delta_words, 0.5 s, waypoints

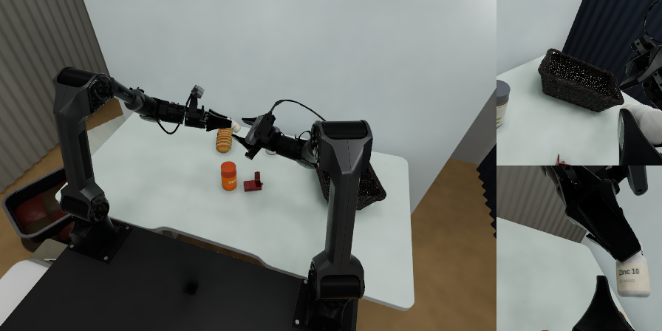R -18 575 713, -80 11 58, 49 -45 75, 52. L -60 565 735, 99 17 1, 8 -41 -91, 26. Camera 846, 0 72 70, 100 -1 0

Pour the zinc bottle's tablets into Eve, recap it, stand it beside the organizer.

R left 15 down 5 away 14 tipleft 1 close 1 L right 0 tipaway 0 close 10
